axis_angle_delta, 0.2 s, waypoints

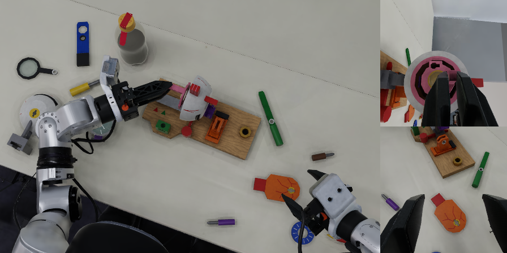R 246 -200 132, 41 71 -57, 86 -51 -1, 57. L 349 79 119, 65 -76 -3, 3 -1 100, 6. Camera 84 -55 941, 24 8 -97, 31 -95 0

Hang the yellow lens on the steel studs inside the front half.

right position: 0.0 0.0 0.0; gripper: 5.7
left position: 0.0 -0.1 0.1; rotation: -0.61 -0.72 -0.33 0.4; gripper: 0.0
